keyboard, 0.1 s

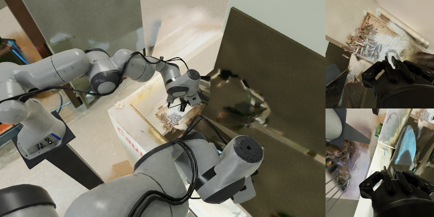R 189 809 180, 0 100 0, 45 0 89, 22. L 115 1168 718, -9 99 5, 27 -2 96, 20. Camera 972, 0 85 52, 100 1 0

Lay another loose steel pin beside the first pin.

R> x1 L> f3 x1
